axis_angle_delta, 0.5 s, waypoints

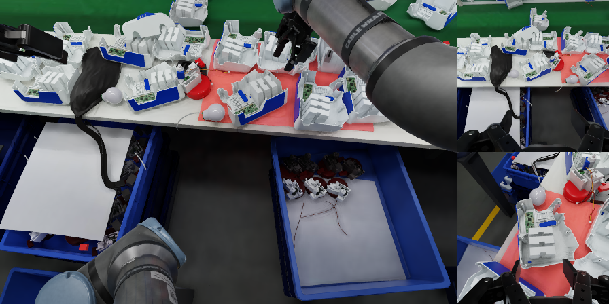R 669 -23 139, -35 37 -86, 86 49 -14, 67. L 368 374 433, 47 3 -88, 2 -100 -2, 87. Camera 75 -10 755, 43 14 -89, 15 -99 -8

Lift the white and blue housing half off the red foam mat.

right position: 0.0 1.4 -2.2; rotation: 0.07 0.14 0.99 3.0; gripper: 6.8
